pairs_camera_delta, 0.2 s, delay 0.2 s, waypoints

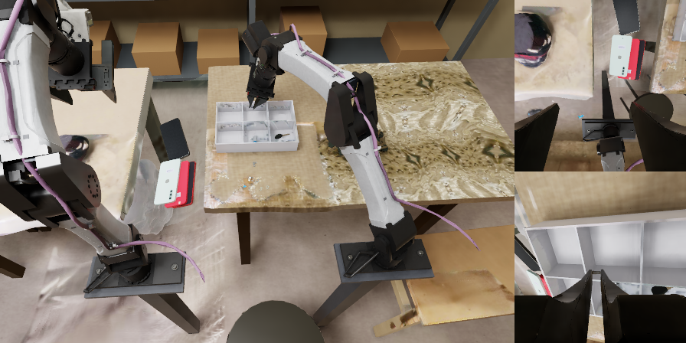R -13 -207 968, -24 19 95, 96 21 20, 10. L -346 -157 666, -6 9 99, 100 -5 6, 87. Camera 777, 1 -55 -83

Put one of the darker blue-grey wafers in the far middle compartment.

R: position x=+5 y=-8 z=+24 rotation rx=+1.8 ry=-2.3 rz=-0.2 grip=-7 | L: position x=+0 y=+0 z=+0 rotation rx=+0.1 ry=+0.0 rz=+0.1 grip=+1
